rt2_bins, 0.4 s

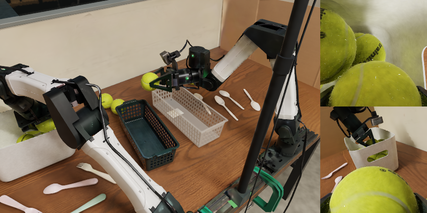R 414 2 203, 39 92 -3, 89 -38 -25, 65. L 534 350 113, 34 -31 -89, -20 -95 26, 65. Camera -193 437 655, 63 -49 -60, -61 -79 1

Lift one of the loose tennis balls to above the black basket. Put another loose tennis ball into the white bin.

0 124 140 131 131 125 136 190 128 128 128 129 128 129 190
